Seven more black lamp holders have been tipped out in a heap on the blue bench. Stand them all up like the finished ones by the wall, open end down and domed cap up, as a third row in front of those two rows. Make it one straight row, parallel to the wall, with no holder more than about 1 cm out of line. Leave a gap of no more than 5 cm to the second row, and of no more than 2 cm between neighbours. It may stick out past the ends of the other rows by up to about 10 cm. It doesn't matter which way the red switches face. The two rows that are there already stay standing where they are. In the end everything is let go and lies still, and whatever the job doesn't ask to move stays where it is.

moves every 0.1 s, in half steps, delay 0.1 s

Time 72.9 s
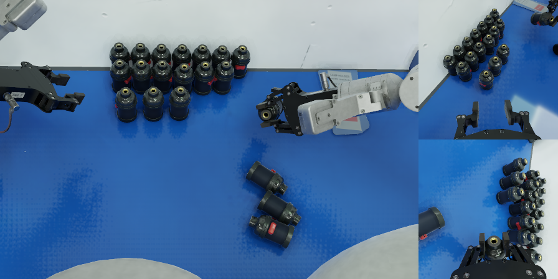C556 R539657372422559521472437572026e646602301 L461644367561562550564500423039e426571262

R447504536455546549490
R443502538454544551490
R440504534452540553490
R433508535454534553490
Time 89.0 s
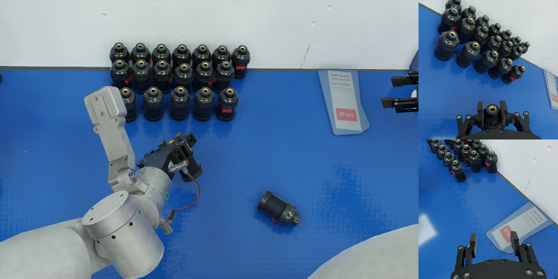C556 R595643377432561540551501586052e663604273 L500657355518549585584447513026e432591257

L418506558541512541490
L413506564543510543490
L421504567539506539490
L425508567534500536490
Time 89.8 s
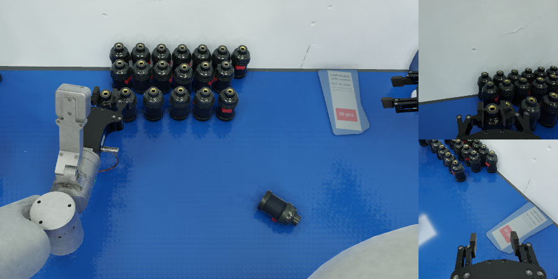C556 R595643377432561540551501586052e663604273 L471660380511509599599496489026e439601262

L484520527
L491522521
L495512514
L499500508
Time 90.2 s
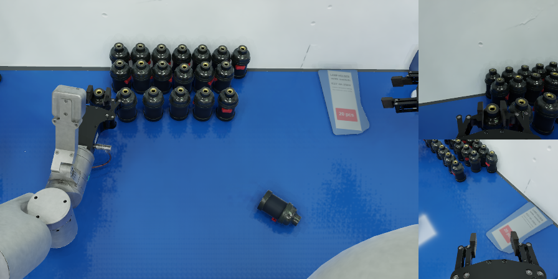C556 R595643377432561540551501586052e663604273 L467665385511507599599498489026e443605266

hold
hold
R473508482513488489491 L500500502500500500516
R446514464525476480491 L500500502500500500516
R438522446530466474494 L497480482498500500513
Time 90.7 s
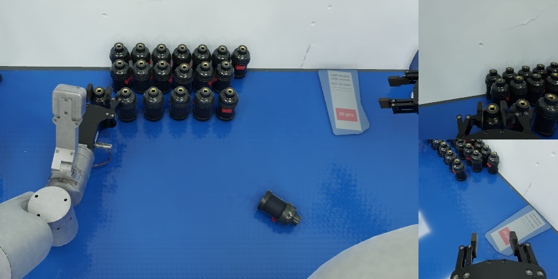C556 R592643375433562541546491588047e663603272 L467665385511507599599498489032e442605266

R444522442534462470500 L494458464
R450522440538456467500 L489456459485510507500
R454522439541452463500 L493462463471518512500
R462520443543450463500 L486456473469522512500
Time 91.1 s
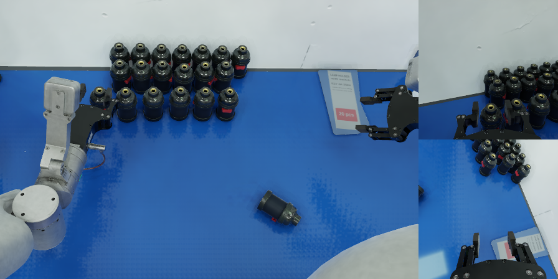C556 R580647364437566540513459590043e666600270 L467658379515516598599500485040e435596261

R466516448543448463500 L490458477471524512500
R473516454539448463500 L485460479471524512500
R475512456537450464500 L483460483471522512500
R477512460537450464500 L479458485473522512500
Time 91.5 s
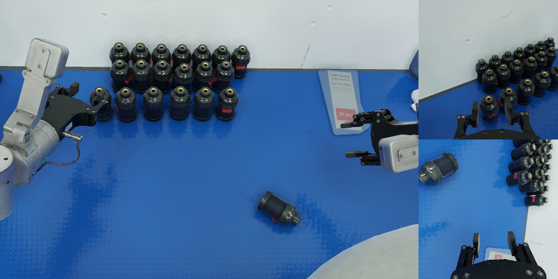C556 R574651354441572538467436569043e669595271 L465652373529540587594502467040e427579255

R477512460537448464500 L479458485475522510500
R478512464534444466500 L477460480477522508500
R480512465535442464500 L482462477477522508500
R482512465535442464500 L485476489487510507500
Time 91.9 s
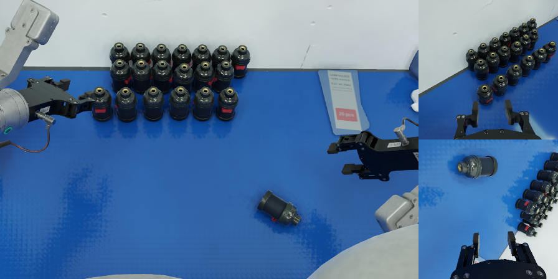C556 R570654346447577535428437530043e669594274 L462646368540559570587500451040e425570252

R479512460533438464500 L492486503
R481514463531436464500
R480514465530436466500
R480516465528434466500
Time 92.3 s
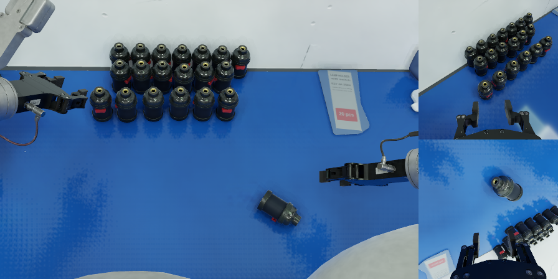C556 R567658338455583531412463471043e667594279 L461643367540562567586500449040e425568252

R479516460524434468500
R478516464522436471500
R479520462520438473500e478514529
R478528468516448477500
